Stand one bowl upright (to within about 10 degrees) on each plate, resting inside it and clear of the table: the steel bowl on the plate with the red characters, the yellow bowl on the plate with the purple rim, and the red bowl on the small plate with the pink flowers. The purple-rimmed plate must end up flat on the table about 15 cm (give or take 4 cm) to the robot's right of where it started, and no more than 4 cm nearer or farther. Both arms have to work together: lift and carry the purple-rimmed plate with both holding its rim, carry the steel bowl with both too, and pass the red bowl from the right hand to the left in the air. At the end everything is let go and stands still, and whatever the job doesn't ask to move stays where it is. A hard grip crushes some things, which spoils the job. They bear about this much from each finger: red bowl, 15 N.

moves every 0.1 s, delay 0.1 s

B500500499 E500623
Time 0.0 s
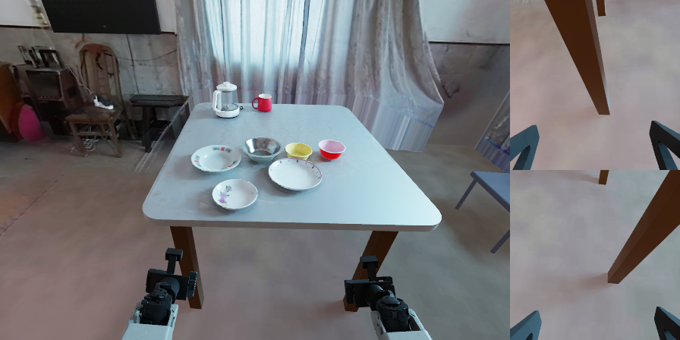C535 R587687364509562578599486500090e579657213 L441683367492559580599514499089e449657215 E500538

R500499502 E500623
R499499502 E500582
E500520
hold
hold
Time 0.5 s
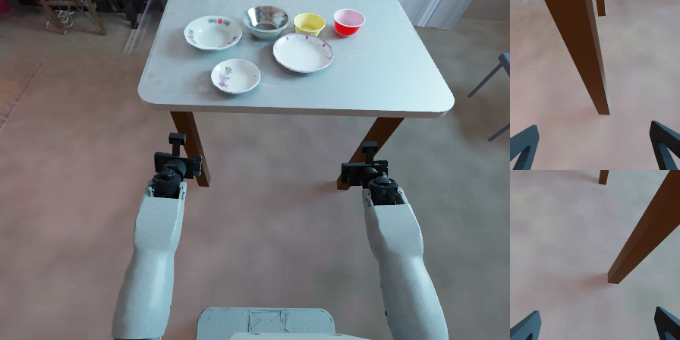C560 R596677362509562578599486499090e587646211 L449673365492559580599514499089e457646213 E500560

R500493501e500493501 L500493500e500493500
R500486500e500486500 L500486500e500486500
R501480500e500480500 L500481500e500480500
R500478500e500478500 L500478500e500478500
R500477500e500477500 L500477500e500477500
R500477500e500477500 L500477500e500477500
R500477500e500477500 L500477500e500477500
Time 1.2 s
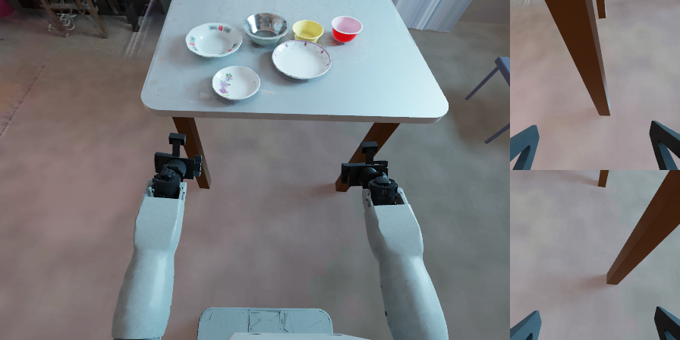C560 R588679365510562578599486499090e578649214 L441676369493559580599514498089e448649217 E500560

R500477500e500477500 L500477500e500477500
R500477500e499477500 L500477500e500477500
R500477500e499477500 L500478500e500477500
R500477500e500477500 L500477500e500477500
R499477501e500477501 L500477500e500478500
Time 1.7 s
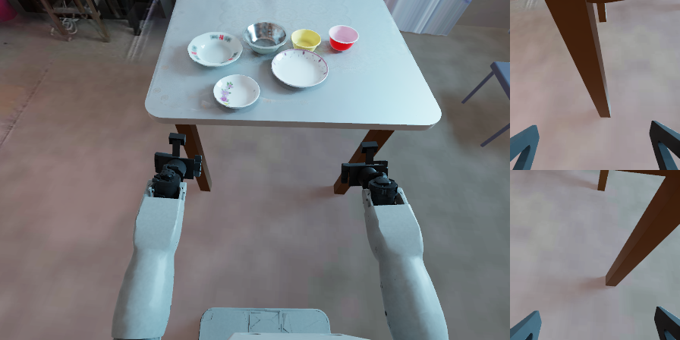C561 R591680356510562578599486498090e580650205 L444676361493559580599514498089e450650209 E500560

R500477500e500478500 L500477500e500478500
R500477500e500477500 L500477500e500477500
R500477500e500477500 L499477500e500477500
R500476501e500477500 L500477500e500477500
R500477500e500477500 L500477500e500477500
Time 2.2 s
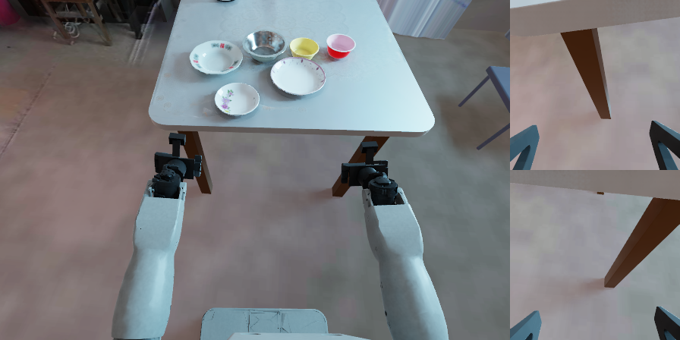C560 R592679360510562578599486498090e581649209 L445676365493559580599514498089e451649213 E500560

R500477500e500477500 L499477500e500477500
R500477500e500477500 L500477500e500477500
R500477500e500477500 L500477500e500477500
R499477500e500477500 L499477500e500477500
R499477500e500477500 L500477500e500477500
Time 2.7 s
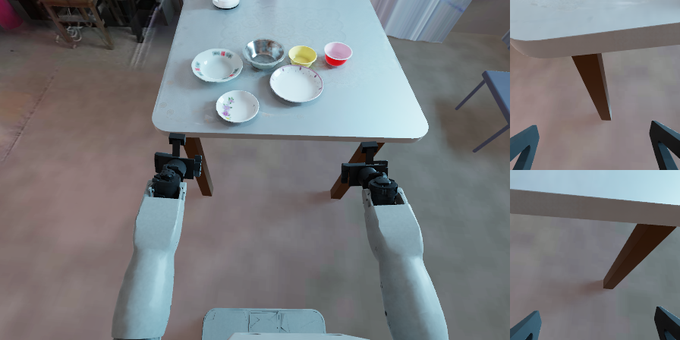C560 R590678360509562578599486500090e581648209 L443675363492559580599514499089e451648211 E500560

R500477500e500477500 L500477500e500477500
R500477500e500477500 L499477500e500477500
R500477500e500477500 L500477500e500477500
R500477500e500478500 L500478500e500478500
R500477500e500478500 L499478500e500478500
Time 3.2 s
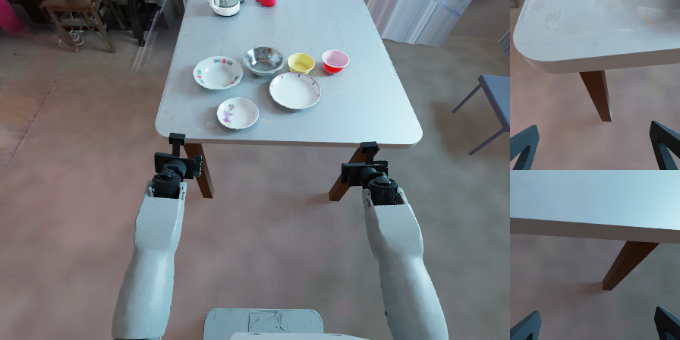C560 R593678359511562578599486497090e579648208 L446675366494559580599514497089e450648214 E500560

R500477500e500477500 L499477500e500477500
R500477500e500477500 L500477500e500477500
R500477500e500477500 L500477500e500477500
R500478500e500477500 L500477500e500477500
R500477500e500477500 L500477500e500477500
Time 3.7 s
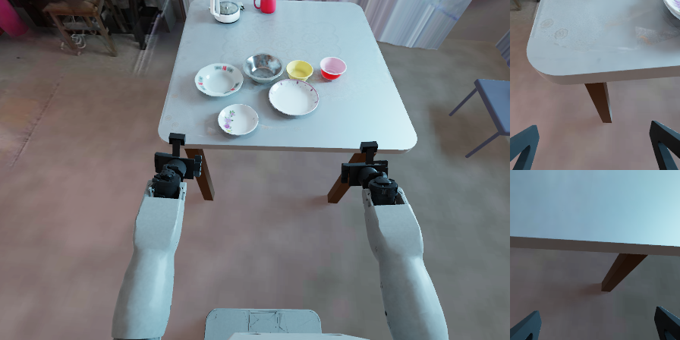C560 R586681360509562578599486499090e577651209 L439677363492559580599514499089e447651211 E500560

R500477500e500477500 L500477500e500477500
R500477500e500477500 L499477500e500477500
R500478500e500477500 L500477500e500477500
R500478500e500477500 L500477500e500477500
R500477500e500477500 L500477500e500477500
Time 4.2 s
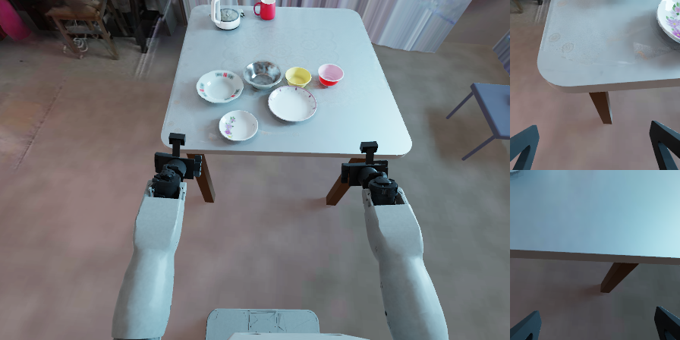C560 R596680357510562578599486498090e585650206 L449677362493559580599514498089e455650209 E500560

R500477500e500477500 L500477500e500477500
R500477500e500477500 L499477500e500477500
R500477500e500477500 L500477500e500477500
R500477500e500477500 L500477500e500477500
R500477500e500478500 L500477500e500478500
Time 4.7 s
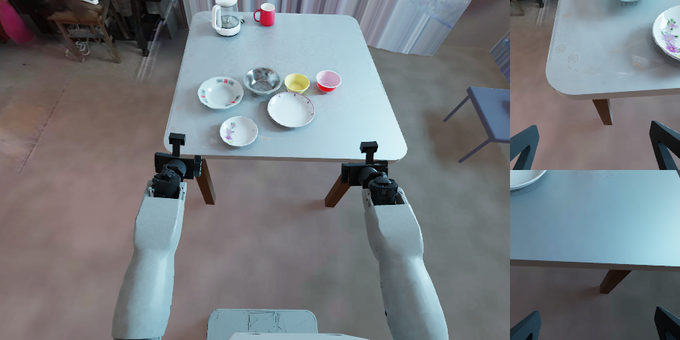C560 R593677361511562578599486498090e581648210 L446674366493559580599514498089e452648214 E500560

R500478500e500479500 L500478500e500479500
R500486500e500485500 L500485500e500485500
R500492500e500492500 L500492500e500492500
R500497500e500496500 L500497500e500496500
Re500498500 Le500498500
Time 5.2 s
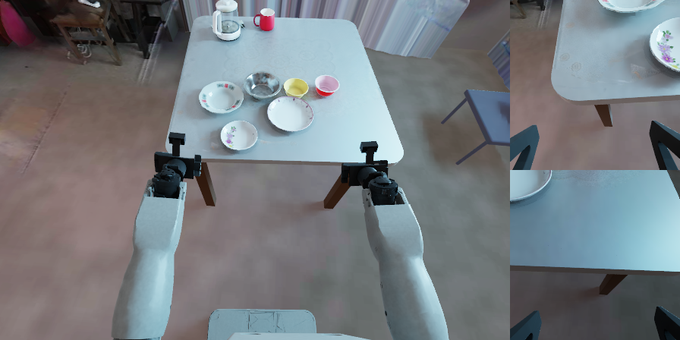C560 R593677362509562578599486499090e583648212 L446673366492559581599514499089e453648214 E500560

Re500498500 Le500498500
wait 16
R500498500
R501498500
B505500500
B510500500
B515500500
B518500499
B520500499
B520500500
